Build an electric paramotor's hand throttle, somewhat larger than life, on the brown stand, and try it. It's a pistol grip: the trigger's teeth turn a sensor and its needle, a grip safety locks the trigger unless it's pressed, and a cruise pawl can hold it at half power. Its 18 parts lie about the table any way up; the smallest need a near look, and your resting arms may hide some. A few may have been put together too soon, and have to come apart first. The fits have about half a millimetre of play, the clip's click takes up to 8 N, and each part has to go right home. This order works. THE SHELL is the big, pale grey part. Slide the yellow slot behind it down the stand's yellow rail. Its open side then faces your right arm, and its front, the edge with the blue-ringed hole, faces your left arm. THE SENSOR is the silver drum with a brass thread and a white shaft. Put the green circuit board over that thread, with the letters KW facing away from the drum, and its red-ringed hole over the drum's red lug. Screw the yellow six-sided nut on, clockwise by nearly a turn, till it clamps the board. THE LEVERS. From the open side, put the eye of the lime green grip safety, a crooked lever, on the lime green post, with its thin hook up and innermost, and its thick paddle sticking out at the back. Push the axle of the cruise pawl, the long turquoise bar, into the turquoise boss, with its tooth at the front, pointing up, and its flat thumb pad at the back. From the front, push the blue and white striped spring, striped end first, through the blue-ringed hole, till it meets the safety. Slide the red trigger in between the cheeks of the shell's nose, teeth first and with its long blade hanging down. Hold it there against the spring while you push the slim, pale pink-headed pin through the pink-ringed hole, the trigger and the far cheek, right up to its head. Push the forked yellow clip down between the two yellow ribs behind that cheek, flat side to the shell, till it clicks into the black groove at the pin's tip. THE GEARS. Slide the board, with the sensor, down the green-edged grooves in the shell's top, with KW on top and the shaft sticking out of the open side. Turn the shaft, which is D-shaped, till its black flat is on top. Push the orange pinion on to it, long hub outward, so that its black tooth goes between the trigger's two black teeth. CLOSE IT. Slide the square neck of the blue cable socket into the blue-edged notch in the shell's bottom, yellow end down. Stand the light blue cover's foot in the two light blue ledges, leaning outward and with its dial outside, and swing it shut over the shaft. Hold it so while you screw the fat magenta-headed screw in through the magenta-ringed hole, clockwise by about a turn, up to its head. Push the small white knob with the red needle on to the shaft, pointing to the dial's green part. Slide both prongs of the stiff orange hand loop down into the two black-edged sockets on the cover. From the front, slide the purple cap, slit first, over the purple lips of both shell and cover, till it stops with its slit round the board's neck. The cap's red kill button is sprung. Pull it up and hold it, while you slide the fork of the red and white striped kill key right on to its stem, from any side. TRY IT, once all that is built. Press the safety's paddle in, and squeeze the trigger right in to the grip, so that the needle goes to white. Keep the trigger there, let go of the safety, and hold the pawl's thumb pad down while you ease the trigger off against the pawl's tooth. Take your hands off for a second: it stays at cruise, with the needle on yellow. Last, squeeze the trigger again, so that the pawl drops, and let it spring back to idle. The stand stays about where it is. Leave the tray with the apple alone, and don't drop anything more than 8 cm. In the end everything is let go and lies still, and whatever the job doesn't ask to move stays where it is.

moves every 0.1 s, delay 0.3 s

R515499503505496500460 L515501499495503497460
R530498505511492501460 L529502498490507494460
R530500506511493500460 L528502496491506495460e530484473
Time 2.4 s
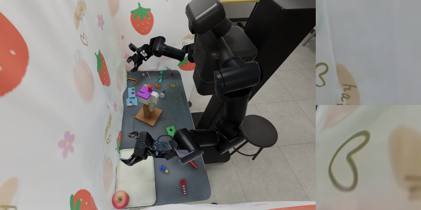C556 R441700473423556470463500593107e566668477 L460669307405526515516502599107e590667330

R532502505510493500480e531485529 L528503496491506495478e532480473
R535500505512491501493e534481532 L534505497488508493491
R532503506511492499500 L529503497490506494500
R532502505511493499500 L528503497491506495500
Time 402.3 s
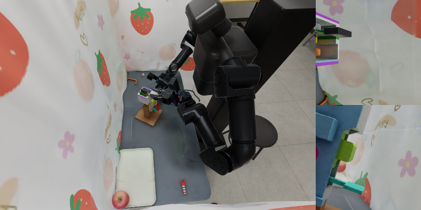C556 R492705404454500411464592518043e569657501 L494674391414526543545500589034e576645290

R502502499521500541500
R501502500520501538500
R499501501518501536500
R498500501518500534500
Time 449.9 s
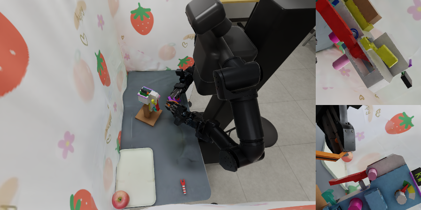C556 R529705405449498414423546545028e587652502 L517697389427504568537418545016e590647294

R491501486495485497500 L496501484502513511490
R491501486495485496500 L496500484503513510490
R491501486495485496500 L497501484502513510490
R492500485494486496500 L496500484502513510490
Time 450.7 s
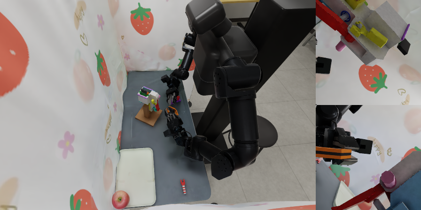C556 R525707394488488401420561502028e569658500 L518696378461480590571431515016e580646290

R499499491499498499500 L497500495501503503490e500503503
R499499491499497499500 L498500496501503503490
R498498491499497500500 L499500495501503503490
R498498492 L499501496500503502490
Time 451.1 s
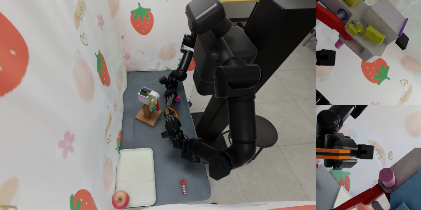C556 R524706391492487401421561498028e567660498 L517696376468476592575435509016e578647291

R499499495 L498500498
R500500497 L498500499
hold
hold
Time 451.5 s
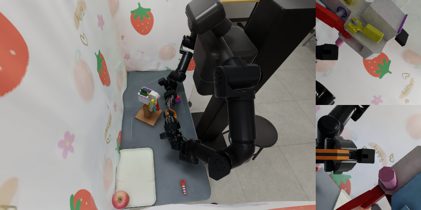C556 R524706388495486401421562495028e565660496 L517696375473474593577437505016e577647291

R500499492
R500497486
R500496489
R500496490
R500498490
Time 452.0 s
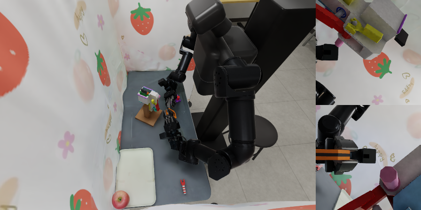C556 R524706386495486401421562496028e565661495 L517696375473474593578437505016e577647291

R500497489
R499498491
R499498493
R499499494
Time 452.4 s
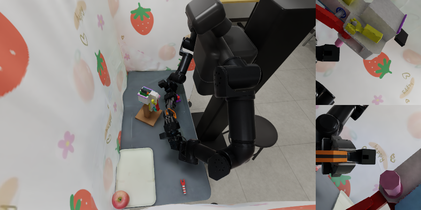C556 R524705382495486401421562495028e565662493 L517696375473474593578437505016e577647291

R500499493
R500499492
R500499495
R499499498
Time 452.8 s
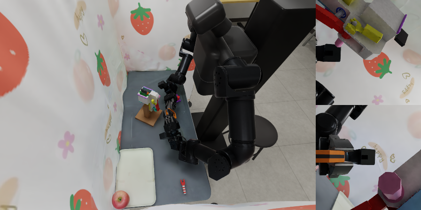C556 R523705380495486401421562495028e564663492 L517696375473475593578437505016e577647291

hold
hold
hold
hold
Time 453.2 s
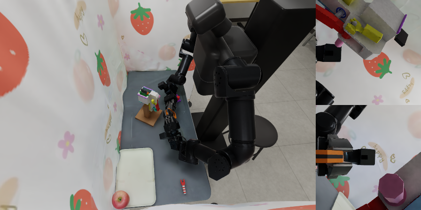C556 R523704378495486401421562495028e564663491 L517696375473475593578437505016e577647291

R500500500500500500473
R500500500500500500473
R500500500500500500484
R500499500500500500486
R500499500500500500486
R500500500500500500486
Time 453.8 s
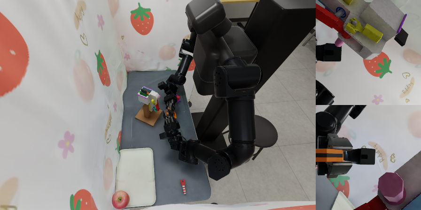C556 R523704378495486401421562496016e564663491 L517696375473474593578437505016e577647291

R500500500
hold
R501500500
R500500500
R500500500 L500500500500500500514
L500500500500500500510
L504504486499499500508
L508508472499498501500
L507509474
L504513481495494502500
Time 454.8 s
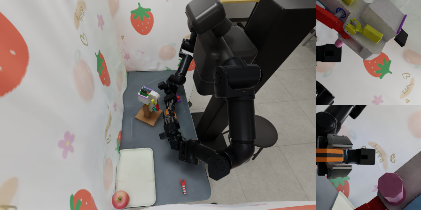C556 R523704378495486401421562495016e564663491 L517696374473474593578438505024e577647291

L501516482491489504500
R504495513500504505490 L500522489489487504500
R508490527501508511490 L497523498490488504500
R509496524502506508490 L498515503495493503500
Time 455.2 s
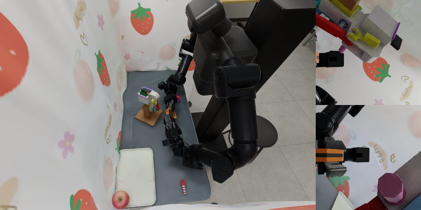C556 R523704378495486401421562495016e565663491 L518700365467478592579441515025e579646291

R508496525502507507490 L498511510495493503500
R506491530501509511490 L495512516492489504500
R507496524501506507490 L499508514495492503500
R497499524502506507490 L501507515495493502500
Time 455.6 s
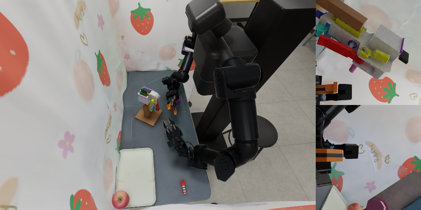C556 R525701386488486402414551503016e569660496 L516708364454488588579448534025e583649293

R487496529502509512490 L497509519491490504500
R490500524502507508490 L500505516495493503500e510508512
R486503519501506507490 L500505516495493503500e512508513
R477502521501508511490 L496507518492489504500
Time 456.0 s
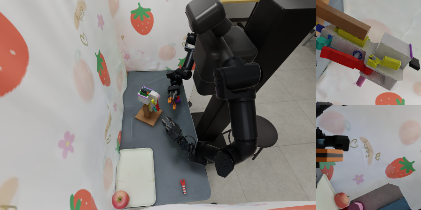C556 R525697396480484403408538513016e574657501 L514712370442495582575457550025e585652297

R480502516501507508490 L498504516496492502500
R477502514501507509490 L499504515495492502500
R471502516501509512490 L497506518491489504500
R476502512501507508490 L500504517495493503500
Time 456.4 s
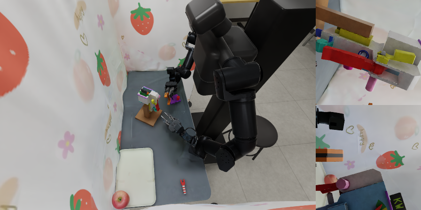C556 R518698404472482406406525523016e574657501 L512714378433499574570466563025e588656303

R475502509501507508490 L499504516495493503500
R469501511501509512490 L496507518492489504500
R473500509501507509490 L498503517495493502500
R479498495501504505490 L499504514496494502500
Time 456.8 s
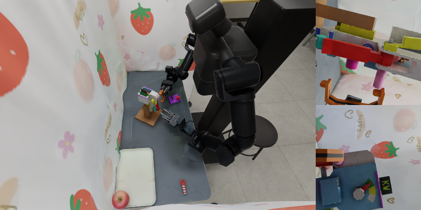C556 R509698409465479409406513533016e573659497 L511716384424502565563476574025e590659309

R483496486501503503490 L497504512494493503500
R484494485500503503490 L499504515495493502500
R487495489500502502490 L499502510496494502500
R492497495 L500503510497495501500
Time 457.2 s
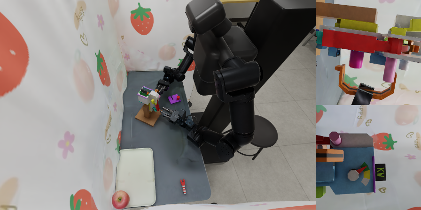C556 R501698410461476411408502540016e570662492 L509718390417504555554487583025e592662315

R496497499 L500504509497496501500
R497498500 L500503508497497501500
R497498500 L499502507497497501500
R498498500 L500502507498496501500e506503513
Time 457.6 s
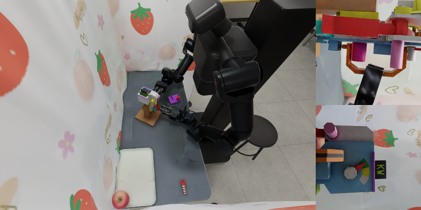C556 R497697406459476412409500542016e569664489 L508719395412505547547493588025e594664321

R498498501 L500502507498496501500e505503514
R498498501 L501503506497497501500
R498498501 L501502503
R499498501 L501502501
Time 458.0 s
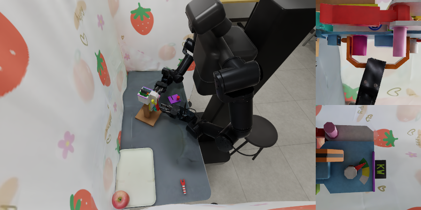C556 R497697406459476412409500542016e569664489 L508719398410504542542498591025e595665326

R499498501
R499498501
hold
hold
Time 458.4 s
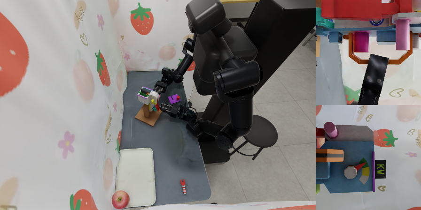C556 R497697406459476412409500542016e569664489 L508720399409505541541500591025e595666328

hold
R502498499
R504498498
R505498497
R507498496
R510497495
R510497495
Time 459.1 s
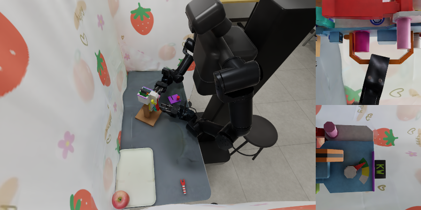C556 R497697406458476412410500543016e569664489 L508720399409505541541500591025e595666328

R508497495
R507497495
R507497495
R506497495
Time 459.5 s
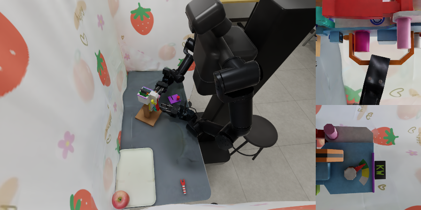C556 R498697406457477413410501544016e571663489 L508720399409505541541500591025e595666328

R506497495
R506497495
R506498496
R506498496
R503497497
R500496499
R498497500
R494498503
R491498505
R491498505
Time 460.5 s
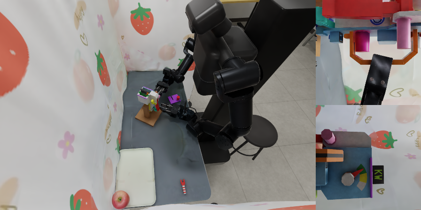C556 R499696405460476412409500542016e571663490 L508720399409505541541500591025e595666328

R492498504
R493498503
R493498503
R493498503
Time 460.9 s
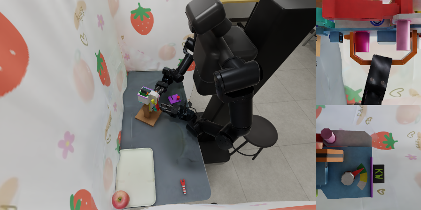C556 R499696405461476411409500541016e570663490 L508720399409505541541500591025e595666328

R493498503
R493497503
R493497503
R493498503
R496497503
R499496502
R499496502
R501496502
R502495501
R502496501
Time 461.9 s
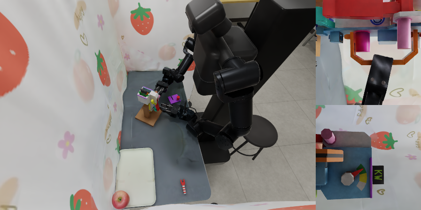C556 R499696405460476411409500541016e570663490 L508720399409505541541500591025e595666328

R500503502
R501509502
R501510501
R501510501
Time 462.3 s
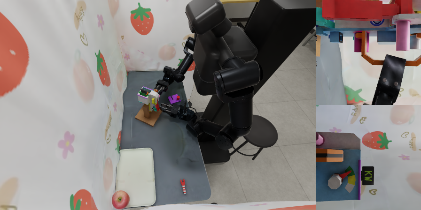C556 R499692405460473412409499542016e571663491 L508720399409505541541500591025e595666328

R501509501
R500507501
R500507501
R500507501
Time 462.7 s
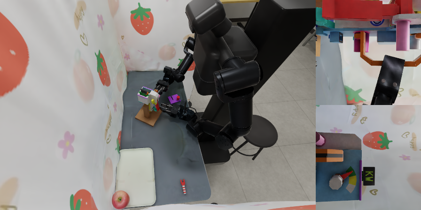C556 R500692405460473412409499542016e571663491 L508720399409505541541500591025e595666328

R499508502
R498509502501500499490
R496509502
R494507502
R495503502
R494503502
